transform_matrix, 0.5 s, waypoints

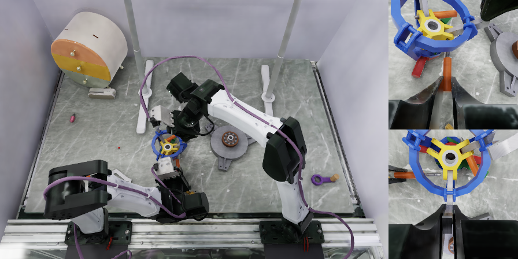R 281 43 129, -5 41 -91, 99 11 -1, 9. L 189 63 70, 96 3 -27, 12 -94 33, 11. Camera -175 42 954, 51 -4 -86, -1 -100 4
right matrix: -0.101 0.993 -0.053 0.281 0.903 0.115 0.414 0.043 0.417 -0.006 -0.909 0.129; gripper: 0.009
left matrix: 0.246 0.122 0.962 0.189 0.353 -0.935 0.028 0.063 0.903 0.333 -0.273 0.070; gripper: 0.011

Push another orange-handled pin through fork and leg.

right gripper: 0.000
left matrix: 0.245 0.122 0.962 0.193 0.352 -0.935 0.029 0.065 0.903 0.332 -0.272 0.070; gripper: 0.000
